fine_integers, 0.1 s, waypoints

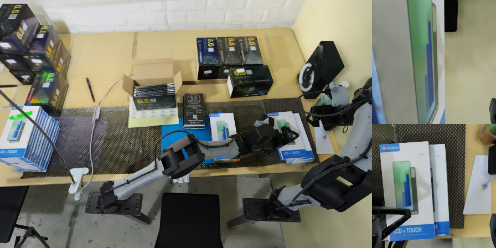R 287 -446 222, 39 5 -92, 10 -100 -1, 98. L 264 -377 70, 25 -92 -30, 3 -30 95, 97. Camera -125 24 917, 47 1 -88, 4 -100 0
28702,-44630,22171,-30420,-1425,-6295,9782,26408,-37723,6982,18720,1976,2196,9750

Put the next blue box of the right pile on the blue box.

28732,-44708,22213,-30513,-1522,-6300,9820,26212,-37601,7120,19279,2120,2041,9808
